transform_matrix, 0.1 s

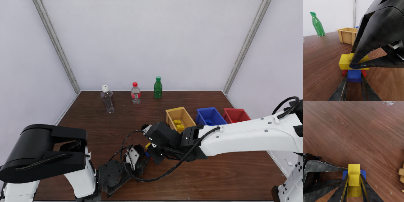R 214 3 64, 44 42 -79, 69 -72 1, 25. L 196 25 35, 67 -72 -20, -73 -68 1, 26. Camera -80 6 575, 77 0 -63, 0 -100 0
right matrix: 0.566 0.694 0.444 0.214 0.552 -0.720 0.422 0.003 0.612 0.006 -0.791 0.064; gripper: 0.025
left matrix: 0.145 -0.729 0.669 0.196 -0.133 -0.684 -0.717 0.025 0.980 0.015 -0.196 0.035; gripper: 0.026

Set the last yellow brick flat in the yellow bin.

right matrix: 0.554 0.694 0.460 0.215 0.531 -0.720 0.447 0.005 0.641 -0.003 -0.767 0.092; gripper: 0.000
left matrix: 0.150 -0.722 0.675 0.197 -0.149 -0.691 -0.707 0.026 0.977 0.006 -0.211 0.032; gripper: 0.000
